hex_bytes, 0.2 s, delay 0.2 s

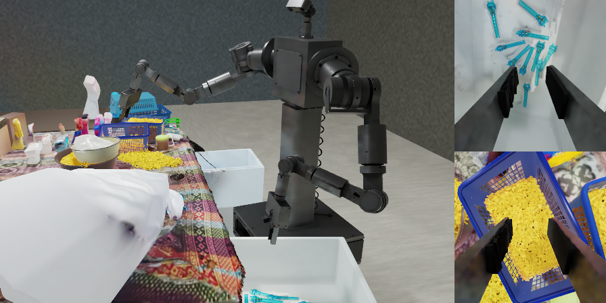R -594 600 2235, -39 91 11, 28 0 96, 37. L 175 852 1344, -15 98 -12, -15 10 98, 30. Camera 815, 0 34 94, 100 0 0

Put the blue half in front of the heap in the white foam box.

8008008008008008009E8800800800800800800B0C
